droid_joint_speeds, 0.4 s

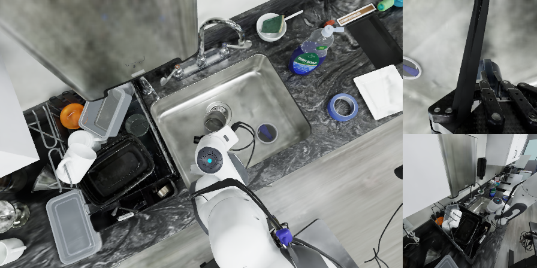R joints 9 51 -19 -113 -3 178 44, 644 -138 -20, 27 -26 -93, 69 72 0, 15. Camera 491 14 975, 19 -12 -97, -56 -83 0

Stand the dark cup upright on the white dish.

[0.07, -0.52, -0.32, -0.23, -0.02, -0.39, 0.13, 1.00]
